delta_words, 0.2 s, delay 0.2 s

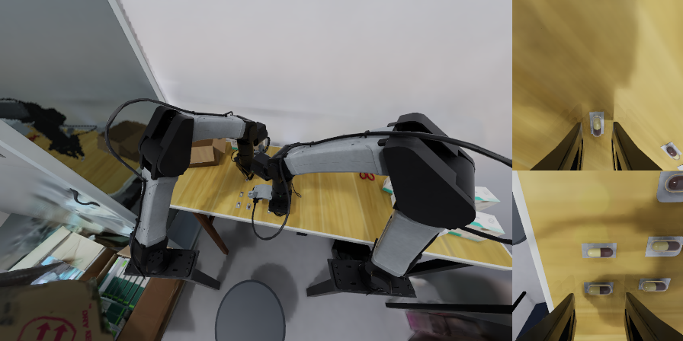R 66 525 267, 2 100 -3, 21 2 98, 42. L -53 529 429, -1 100 -2, 64 -1 -77, 26. Camera 553, -3 76 65, 100 4 0

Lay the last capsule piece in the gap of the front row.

R left 2 up 19 away 2 tipaway 1 tipleft 1 L left 2 down 7 near 1 tipaway 0 open 1
